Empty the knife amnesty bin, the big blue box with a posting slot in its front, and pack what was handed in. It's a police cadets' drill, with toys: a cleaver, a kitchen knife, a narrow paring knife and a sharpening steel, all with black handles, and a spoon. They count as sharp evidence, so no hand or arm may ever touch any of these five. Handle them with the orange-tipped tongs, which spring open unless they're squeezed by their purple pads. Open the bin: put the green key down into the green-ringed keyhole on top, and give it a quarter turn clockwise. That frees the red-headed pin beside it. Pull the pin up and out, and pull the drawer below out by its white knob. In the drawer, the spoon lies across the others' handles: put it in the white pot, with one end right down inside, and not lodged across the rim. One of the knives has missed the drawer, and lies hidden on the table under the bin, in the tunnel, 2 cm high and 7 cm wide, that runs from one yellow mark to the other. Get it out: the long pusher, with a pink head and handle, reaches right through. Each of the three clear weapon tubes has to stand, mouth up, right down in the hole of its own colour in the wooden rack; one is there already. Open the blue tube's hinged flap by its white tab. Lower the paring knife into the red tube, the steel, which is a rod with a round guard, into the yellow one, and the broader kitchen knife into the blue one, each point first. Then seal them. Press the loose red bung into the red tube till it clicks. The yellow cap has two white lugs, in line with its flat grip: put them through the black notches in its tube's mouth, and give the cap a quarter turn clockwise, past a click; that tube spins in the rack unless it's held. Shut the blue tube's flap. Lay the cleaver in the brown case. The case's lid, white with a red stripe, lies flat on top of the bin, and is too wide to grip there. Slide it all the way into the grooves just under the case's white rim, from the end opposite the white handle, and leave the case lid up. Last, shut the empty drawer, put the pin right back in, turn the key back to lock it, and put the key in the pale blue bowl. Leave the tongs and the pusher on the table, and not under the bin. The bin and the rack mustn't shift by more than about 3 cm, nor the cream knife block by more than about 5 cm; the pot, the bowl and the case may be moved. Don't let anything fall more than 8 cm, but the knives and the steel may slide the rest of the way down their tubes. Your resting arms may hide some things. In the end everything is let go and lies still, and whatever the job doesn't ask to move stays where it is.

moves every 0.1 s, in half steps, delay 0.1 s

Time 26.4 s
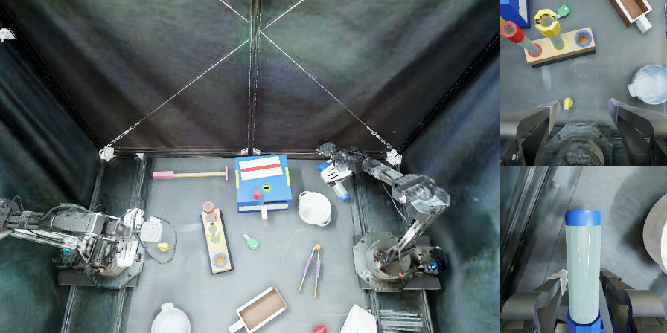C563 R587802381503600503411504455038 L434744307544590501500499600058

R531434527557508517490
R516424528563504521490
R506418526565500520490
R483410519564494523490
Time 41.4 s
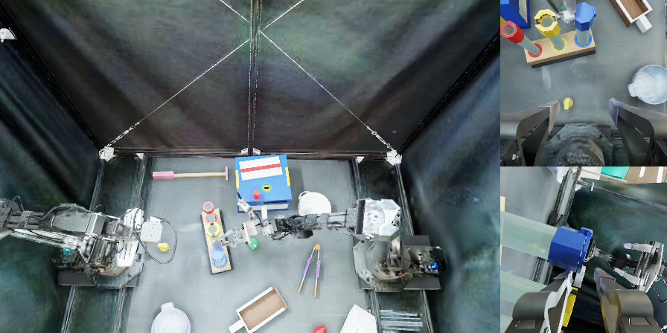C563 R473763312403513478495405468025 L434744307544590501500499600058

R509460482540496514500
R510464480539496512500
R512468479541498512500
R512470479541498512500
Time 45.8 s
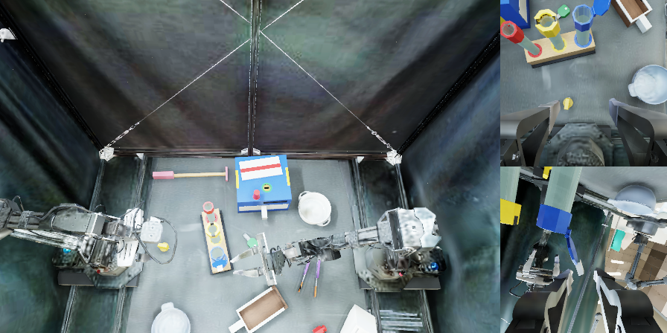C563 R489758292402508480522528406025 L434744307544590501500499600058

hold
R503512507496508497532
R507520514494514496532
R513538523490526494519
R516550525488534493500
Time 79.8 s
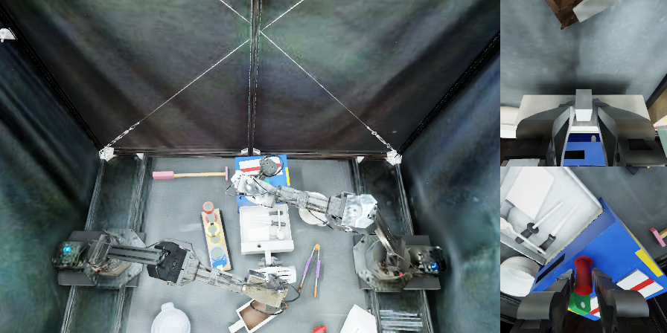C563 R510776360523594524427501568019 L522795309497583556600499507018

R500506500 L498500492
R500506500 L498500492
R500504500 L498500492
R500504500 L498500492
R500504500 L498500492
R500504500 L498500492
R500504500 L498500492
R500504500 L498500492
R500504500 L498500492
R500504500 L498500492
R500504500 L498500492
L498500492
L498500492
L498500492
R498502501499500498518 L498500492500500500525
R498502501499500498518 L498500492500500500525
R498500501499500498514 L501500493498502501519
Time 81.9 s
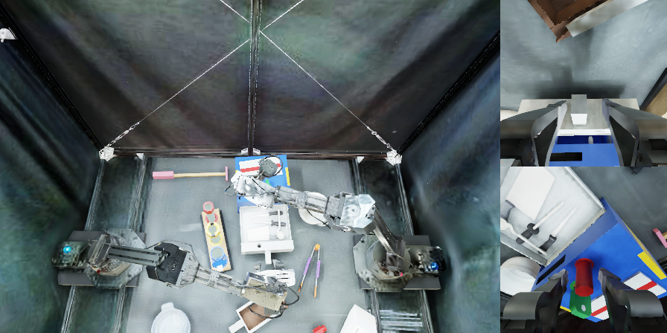C563 R510777360525594523427502569036 L521796306496584555600500507041

R500472500 L503496507
R502448499501498502500 L503498507
R510432493501486502500 L501498506
R516424488504474503500 L500498504
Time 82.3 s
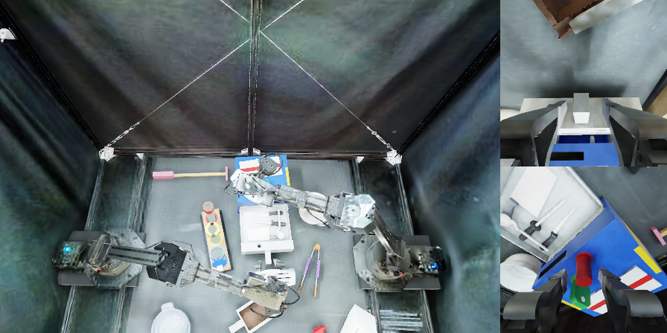C563 R511773360525594523426503567036 L522795307497584555600500506041

R530412475505458506500 L501476488
R543416460504444505500 L501454475502498499500
R550426447504436505500 L497426470497492495500
R557434444504436505500 L493410470494486492500
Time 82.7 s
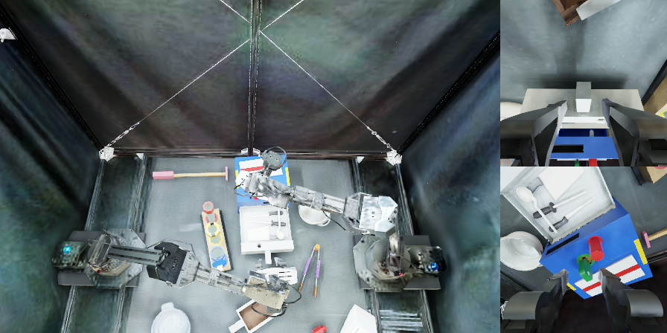C563 R515760356517594530411502545036 L522790307496584555600499509041

R566442442504434505500 L475390490487476486500
R568450439504434505500 L459372513483468479500
R571460435504434505500 L437368541482462475500
R573468434504434503500 L417386568481458478500
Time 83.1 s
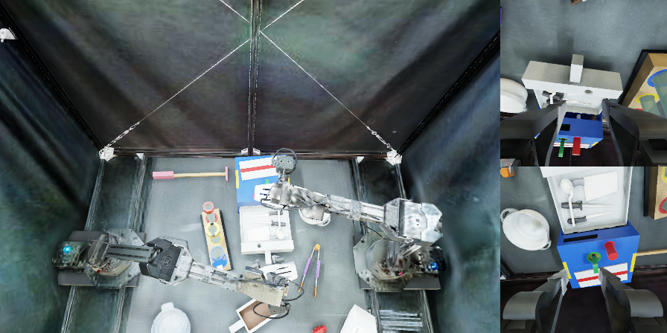C563 R526749346501594535400499505036 L517773306495587549597492523041

R574476432504434503500 L401408585482460480500
R576482431504434503500 L394426588482462482500
R577490428503434501500 L388444586482466482500
R575496429503434501500 L386458585483468484500
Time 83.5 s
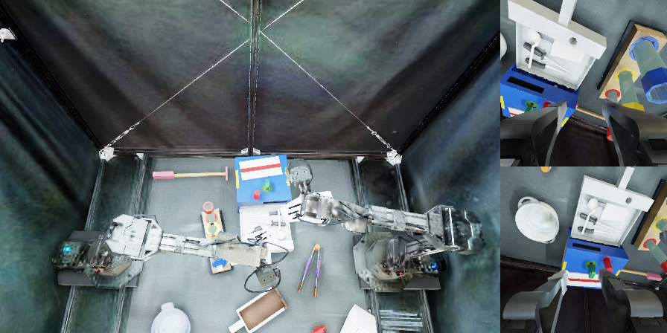C563 R539743334485592535407498464036 L501757321496592538587484547041

R573502430503434501500 L383472589484468485500
R571506431502434499500 L381482590484468485500
R569512432502434499500 L381494590484468485500
R566516433502434499500 L383502589484468485500
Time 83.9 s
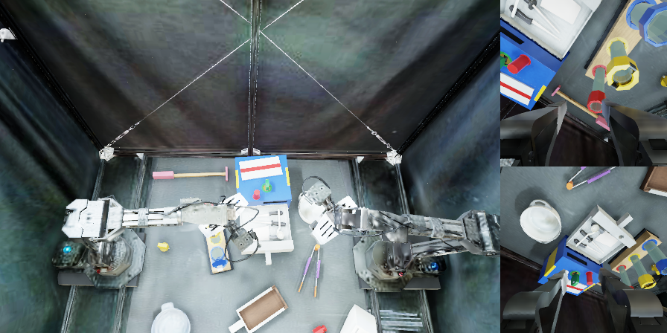C563 R552741322470591528429498429036 L480751338500596529574481564041

R561520438502434499500 L383512589485470487500
R558522441501434497500 L385520588485470487500
R550524447501440497500 L386530587483470488500
R542524453501448497500 L387540585483470488500
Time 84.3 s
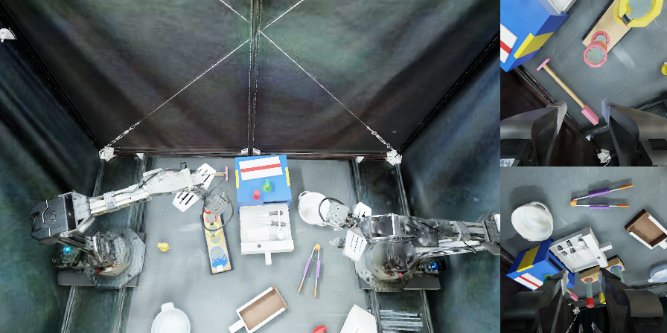C563 R563741313461590517459500409036 L462750353504597523560480577041

R531526463500456496500 L389550584482468486500
R523524469499462494500 L391558583482468486500
R515524480499474494500 L396570580482466484500
R508522485497484495500 L401578576479466483500
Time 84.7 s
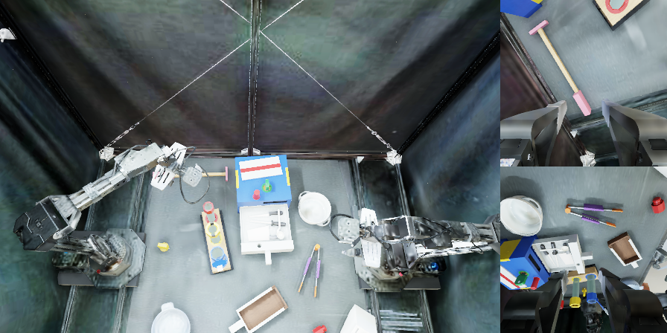C563 R570742306456590506490502401036 L439757372510598515541482589041

R504520489497492495500 L409594570478464482500
R499518494497496495500 L416612564476462483500
R498518496499498494500 L433626550476462483500
R496516497499500494500 L447634538476462483500
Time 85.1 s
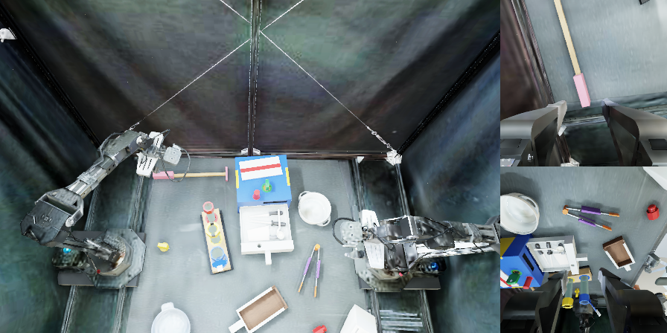C563 R571743304456590504496502400036 L422771387519598509519487597041

R496516497499500494500 L469626519479468483500
R496518497497500495500 L483614506482474484500
R496514497 L495588494484482490500
R496508497 L501568488486486493500
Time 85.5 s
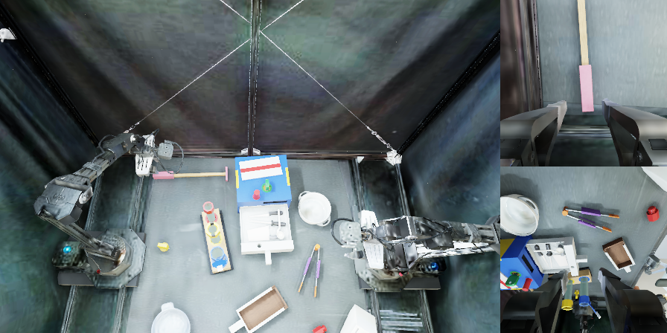C563 R572744304457590503496501400036 L416789392527596505500494600041

R497504499 L504544485489492496500
L505530482492496497500
L501522484493498499500
L501520484493498499500
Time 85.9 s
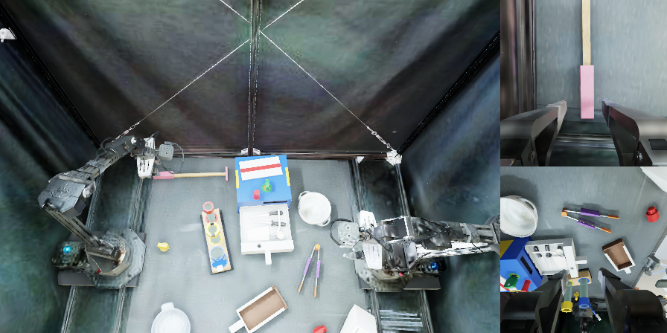C563 R571745304458590503496501400036 L416794393528596505496496600041

L501520484493498499500
L501518484493498499500
L501514488
L501508493
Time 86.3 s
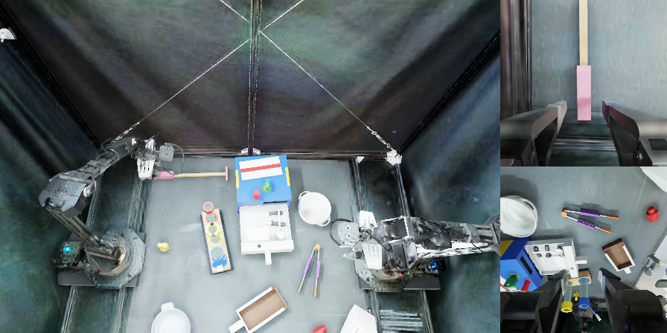C563 R571745304458590503496501400036 L416796391529596503495498600041

L501504497
hold
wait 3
L500514500
L500526500
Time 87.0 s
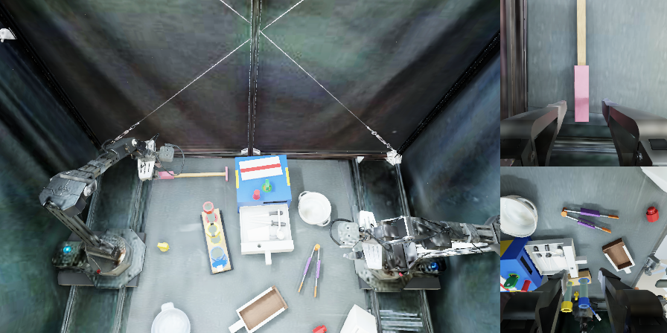C563 R571745304457590503496501400036 L416797391529596502495499600041

L500522500
L500522500
L499522498
L498522501
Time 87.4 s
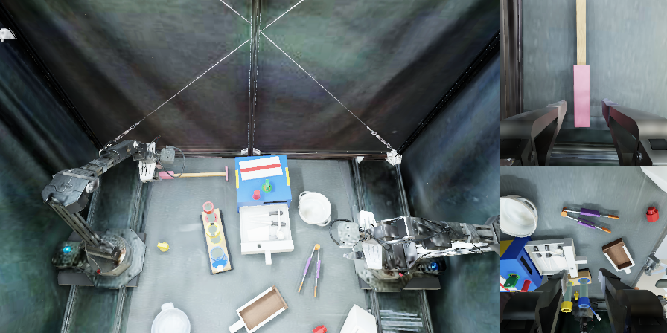C563 R571745304457590503496501400036 L416801391529596502495499600041

L497518499
L497516499
L500514500
L500514500
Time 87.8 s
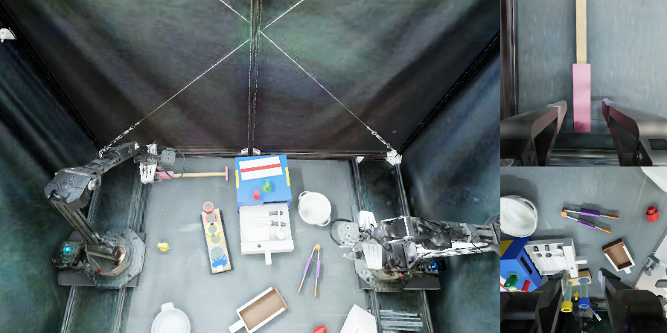C563 R571745304457590503496501400036 L416804391529596502495499600041

L500512500
L499512498
L499508498
L499504498
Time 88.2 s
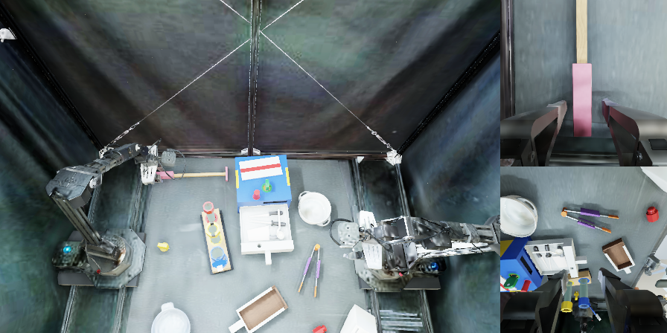C563 R571745304457590503496501400036 L416806391529596502495499600041

hold
hold
L499500498498500501460
L499500498498500501460
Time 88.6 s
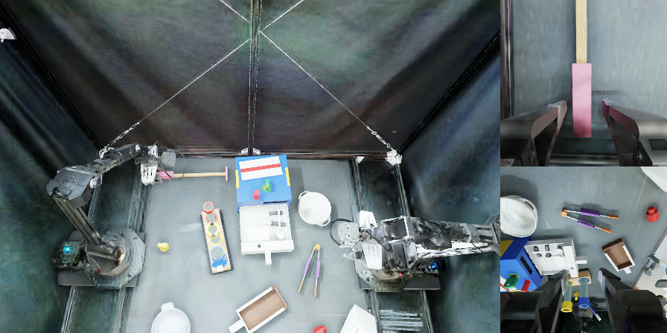C563 R571745304457590503496501400036 L416806391529596502495499600034

L498500501500500500473
L499500503500500500481
L499500503500498500481
L500500500500500500481
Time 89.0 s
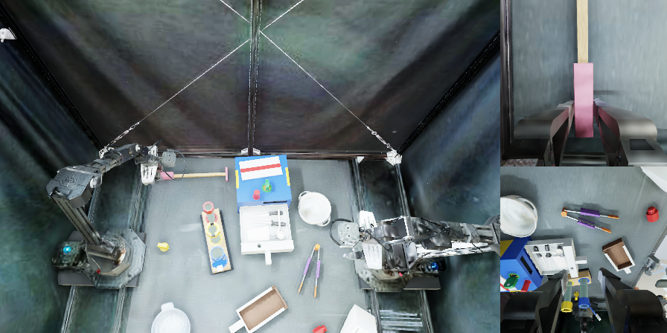C563 R571745304457590503496501400036 L416806391529596502495499600020

L500478500
L501454497
L506452480
L512456465506498499490
L520474431505498502490
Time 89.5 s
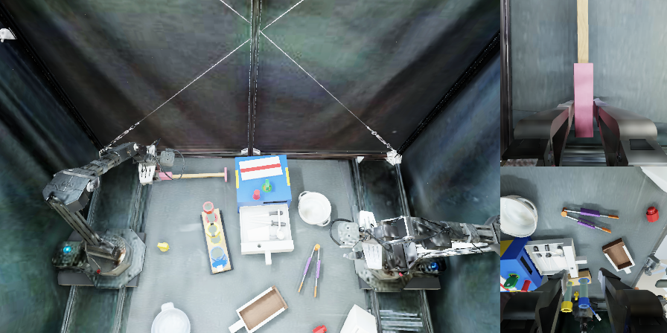C563 R571745304457590503496501400036 L415803389528596500495502600020

L525488404502500504490
L530504415
L531514434503502501490
L528520465
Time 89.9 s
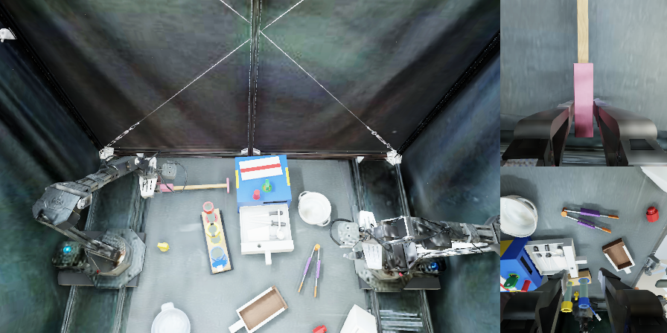C563 R571745304457590503496501400036 L418801374526597501493501600020

L528522484
L520516495
L512510497
L506504495
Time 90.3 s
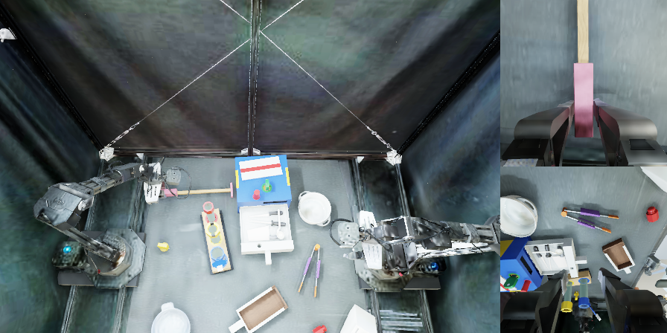C563 R571745304457590503496501400036 L421804372526596503493499600020

L506502495
L506502495
L505502496
L505502496
L503502496
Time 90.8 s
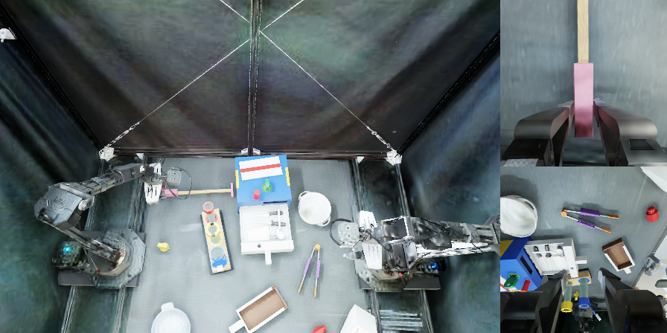C563 R571745304457590503496501400036 L422804371526596503493499600020

hold
hold
hold
L505500502
L510500502
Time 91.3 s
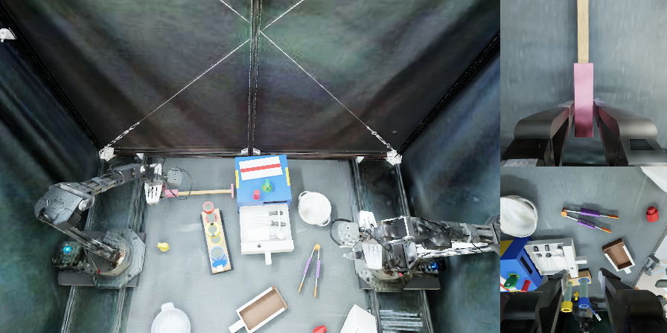C563 R571745304457590503496501400036 L422805371526596502493500600020

L512500503
L514498507
L515496508
L517494512
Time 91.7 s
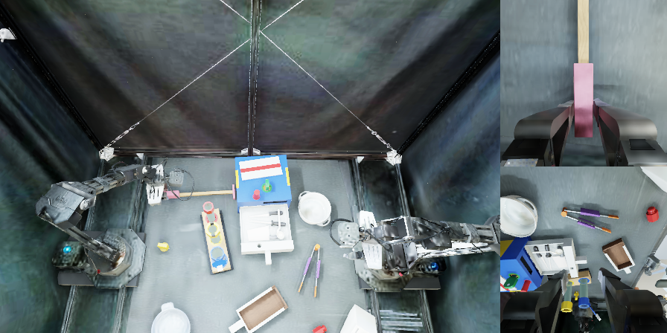C563 R571745304457590503496501400036 L424805370526597501492501600020

L517494512
L517494512
L515494513
L515494513
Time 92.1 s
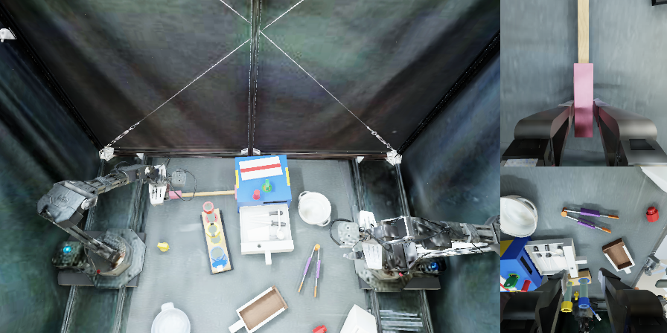C563 R571745304457590503496501400036 L426805370526597501492501600020

L517494512
L518494514
L518494514
L513494514
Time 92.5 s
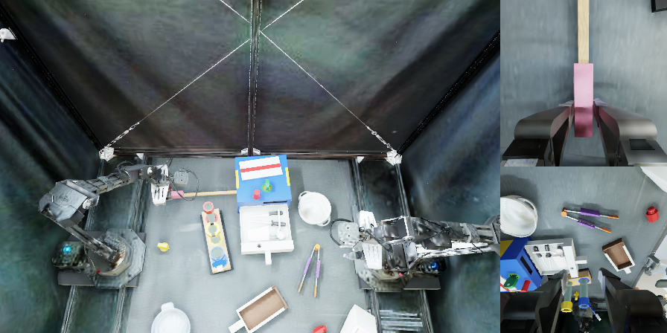C563 R571745304457590503496501400036 L428806370526597501492501600020

L513494514
L515494513
L518494514
L519492513
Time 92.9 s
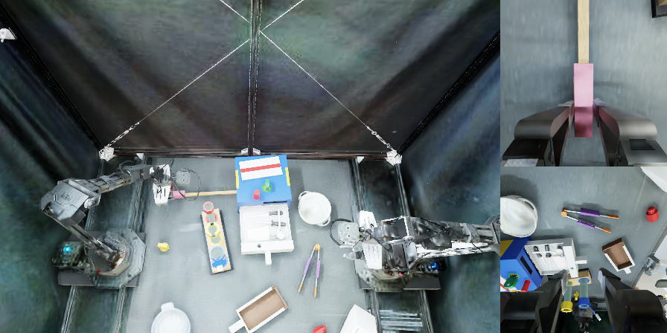C563 R571745304457590503496501400036 L429806370526597501492501600020

L519492511
L519492511
L518494514
L519494513
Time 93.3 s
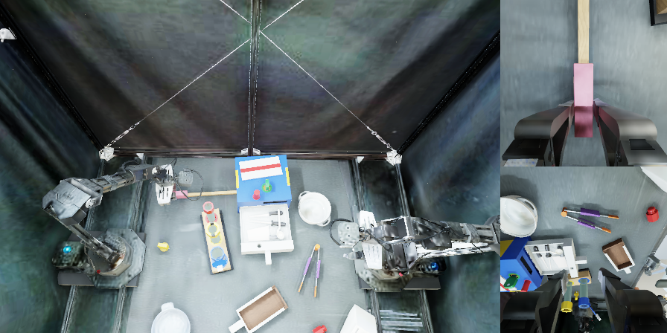C563 R571745304457590503496501400036 L432806370526597501492501600020

L519492513
L519492513
L519492513
L518492514
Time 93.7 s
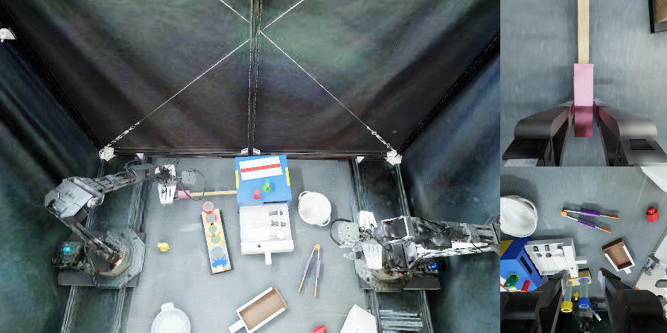C563 R571745304457590503496501400036 L434806370525597501492501600020

L518492514
L519492513
L519492513
L519492513
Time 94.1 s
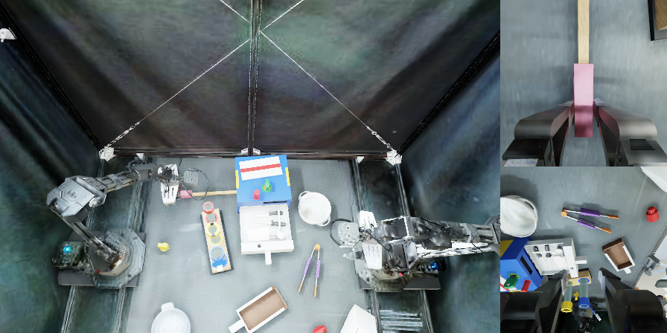C563 R571745304457590503496501400036 L436806371525597501492501600020

L515492513
L515492513
L517492512
L519492511
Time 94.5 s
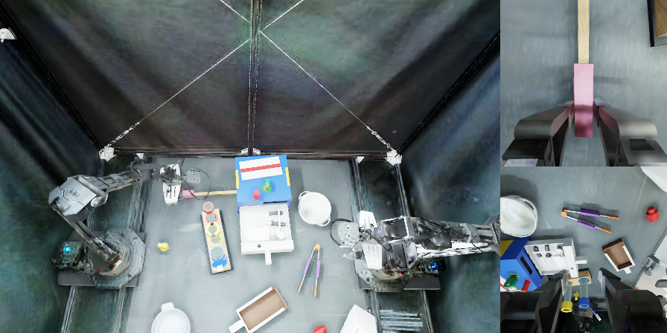C563 R571745304457590503496501400036 L438806371525597501492501600020

L519492513
L519492513
L519490513
L520492510
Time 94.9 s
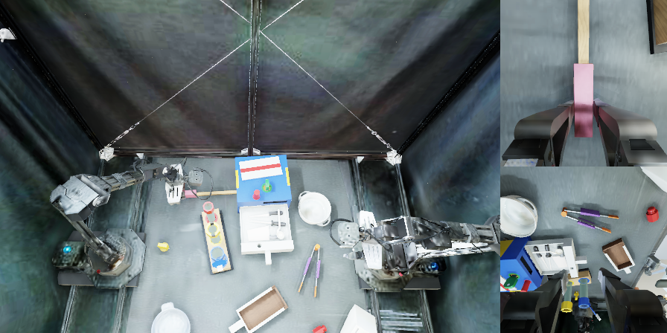C563 R571745304457590503496501400036 L440806371525597501492501600020

L521492512
L521490512
L515490513
L515490513
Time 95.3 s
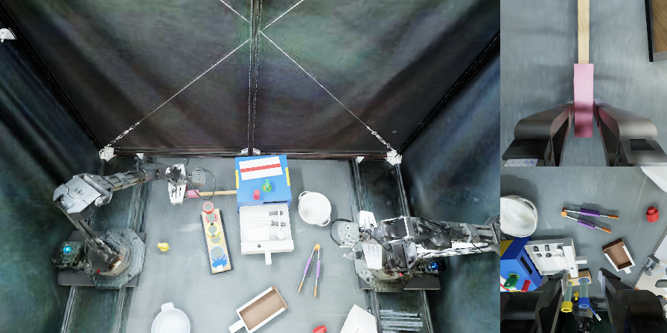C563 R571745304457590503496501400036 L442806371525597501492501600020

L518490514
L521490512
L521492512
L521492512
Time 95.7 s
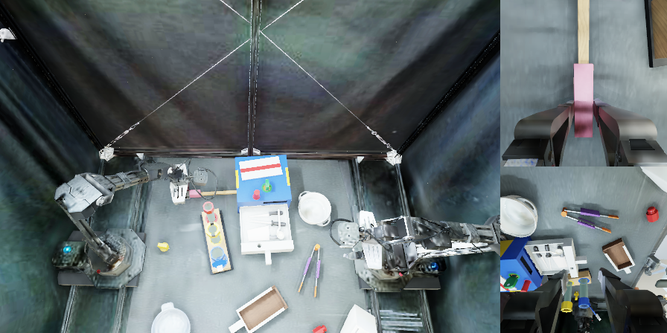C563 R571745304457590503496501400036 L444806371525597501492501600020

L519490513
L519490513
L521490512
L521490512
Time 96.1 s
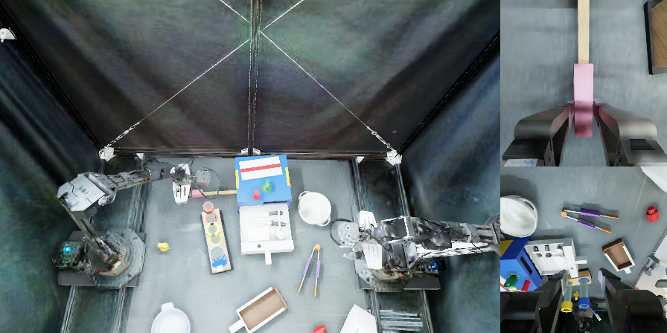C563 R571745304457590503496501400036 L446806372525597501492501600020

L517490512
L517490512
L519490511
L519490513
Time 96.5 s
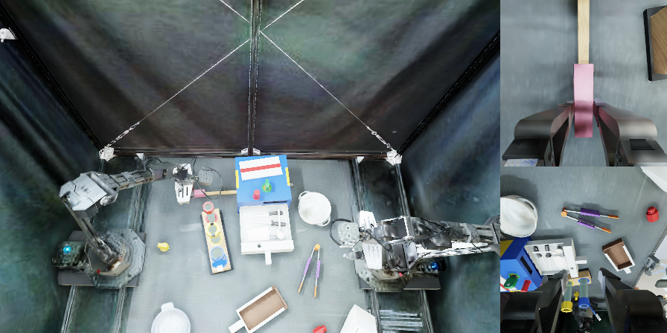C563 R571745304457590503496501400036 L448806372525597501492501600020

L521490512
L521490512
L521490512
L521490512
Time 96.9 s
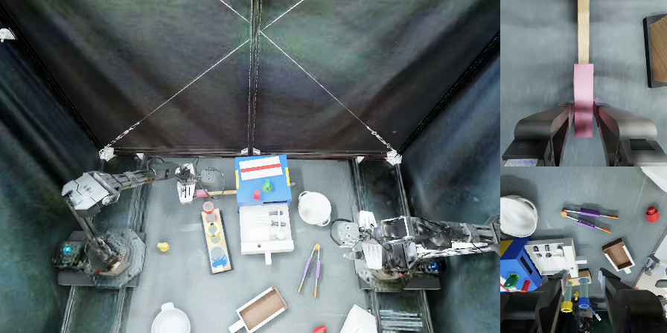C563 R571745304457590503496501400036 L451806372525597501492501600020

L521488512
L521490512
L519488511
L519490511
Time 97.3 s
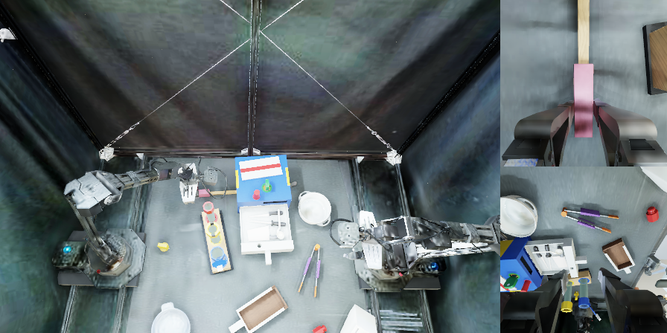C563 R571745304457590503496501400036 L453806372525597501492501600020

L519490511
L521490512
L521490512
L523488511
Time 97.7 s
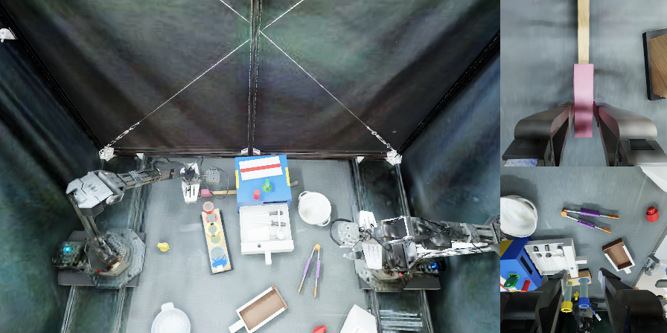C563 R571745304457590503496501400036 L455806372525597501492501600020

L523490511
L523490511
L523488511
L522488509
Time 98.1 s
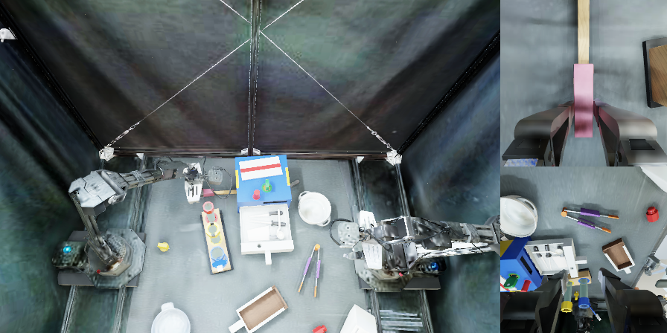C563 R571745304457590503496501400036 L457806373525597501492501600020

L518490509
L519490511
L520490510
L522490509
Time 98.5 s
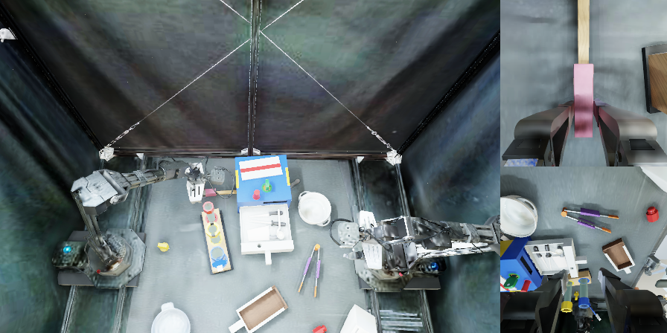C563 R571745304457590503496501400036 L459806373525597501492501600020

L522488509
L500500500500500500490
L500500500
hold
